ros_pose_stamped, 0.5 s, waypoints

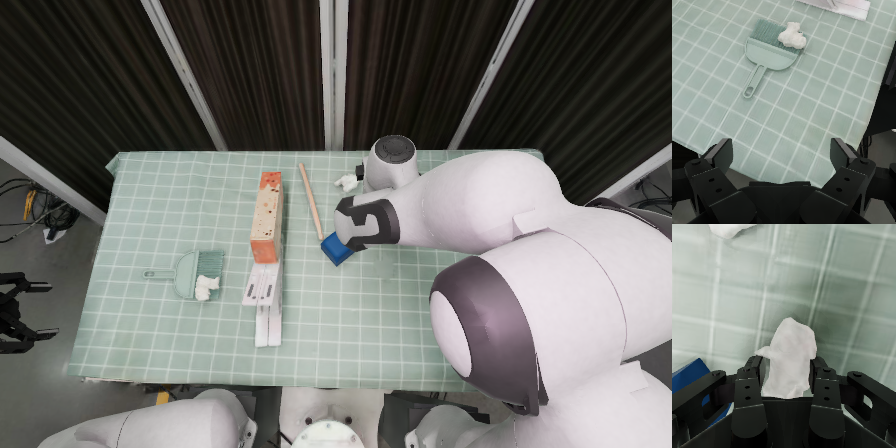R 481 -80 37, 0 0 -100, 22 -98 0, 36. L 195 555 179, 23 -44 -87, -89 -46 0, 85. Camera 110 1 915, 38 2 -93, 6 -100 1
right_pose: {position: {x: 0.4805, y: -0.0804, z: 0.0370}, orientation: {x: 0.994, y: 0.111, z: 0.000, w: 0.002}}
right_gripper: {position: 0.0360}
left_pose: {position: {x: 0.1948, y: 0.5545, z: 0.1790}, orientation: {x: 0.826, y: -0.502, z: 0.221, w: 0.134}}
left_gripper: {position: 0.0849}

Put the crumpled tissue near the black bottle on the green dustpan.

right_pose: {position: {x: 0.4611, y: -0.0329, z: 0.1601}, orientation: {x: 0.994, y: 0.111, z: -0.002, w: 0.003}}
right_gripper: {position: 0.0003}
left_pose: {position: {x: 0.1946, y: 0.5545, z: 0.1791}, orientation: {x: 0.826, y: -0.501, z: 0.221, w: 0.134}}
left_gripper: {position: 0.0847}
